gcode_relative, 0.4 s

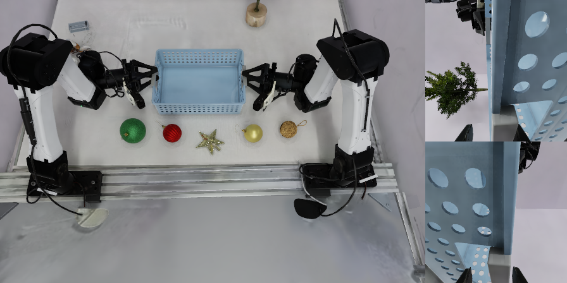R 324 -144 72, 26 96 -12, 5 11 99, 35. L 336 148 85, 18 -98 -9, -2 9 -100, 37. Camera -222 -19 876, 38 -1 -93, -3 -100 0

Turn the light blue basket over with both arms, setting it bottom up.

T1 G91 G1 X0.2 Y4.0 Z0.0 A0.0 B0.2 C0.0 S35.1
T2 G91 G1 X0.4 Y-3.9 Z0.0 A0.1 B-0.3 C0.0 S35.4
